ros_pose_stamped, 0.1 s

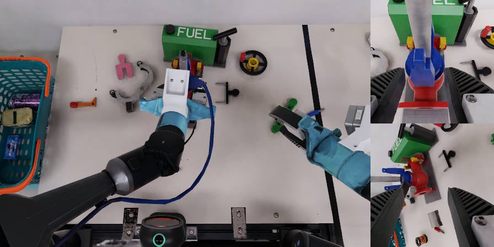R 259 -210 198, 68 45 -59, -30 -57 -77, 53. L 367 -5 124, 78 -12 -62, -14 -99 2, 49. Camera 106 -15 709, 28 1 -96, 0 -100 -1
right_pose: {position: {x: 0.2594, y: -0.2100, z: 0.1983}, orientation: {x: -0.841, y: 0.294, z: -0.276, w: 0.361}}
right_gripper: {position: 0.0527}
left_pose: {position: {x: 0.3674, y: -0.0048, z: 0.1238}, orientation: {x: 0.898, y: -0.059, z: 0.435, w: 0.039}}
left_gripper: {position: 0.0488}

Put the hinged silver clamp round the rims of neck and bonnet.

right_pose: {position: {x: 0.2594, y: -0.2100, z: 0.1984}, orientation: {x: -0.841, y: 0.293, z: -0.275, w: 0.361}}
right_gripper: {position: 0.0531}
left_pose: {position: {x: 0.3552, y: -0.0026, z: 0.1334}, orientation: {x: 0.897, y: -0.058, z: 0.437, w: 0.035}}
left_gripper: {position: 0.0496}
